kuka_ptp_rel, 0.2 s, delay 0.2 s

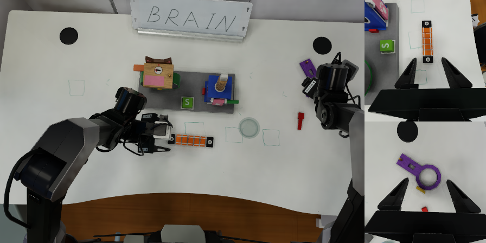R joints -1 126 -64 -10 -17 27, 461 -389 46, 49 -31 -81, -54 -84 0, 97. L joints -26 127 -57 -5 -38 61, 303 61 41, -5 -70 -71, -100 6 1, 65. Camera 195 14 951, 17 1 -99, 3 -100 0

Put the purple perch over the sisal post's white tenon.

R: PTP_REL {A1 -0.18, A2 1.18, A3 -0.41, A4 -0.75, A5 0.10, A6 -0.14}
R: GRIP(97.6)
L: GRIP(65.1)
